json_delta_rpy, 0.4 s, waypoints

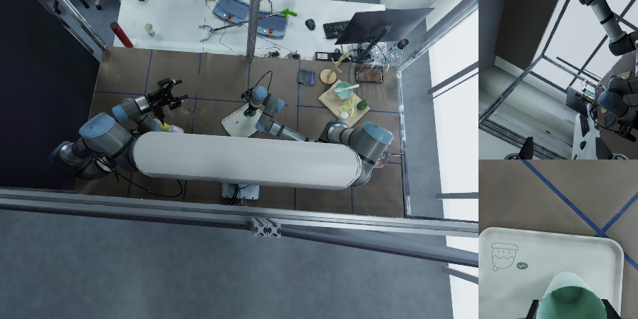R 478 -35 113, 3 13 -99, 71 -70 -7, 76. L 350 301 635, 52 -85 -10, -47 -19 -86, 77. Camera -145 16 1581, 18 1 -98, 6 -100 1

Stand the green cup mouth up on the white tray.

{"right": {"position": {"x": -14.9, "y": -46.0, "z": -28.5}, "rotation": {"roll": -7.5, "pitch": 2.0, "yaw": -1.8}, "grip": 0.42}, "left": {"position": {"x": 0.1, "y": 0.1, "z": -0.3}, "rotation": {"roll": 0.0, "pitch": 0.1, "yaw": -0.1}}}
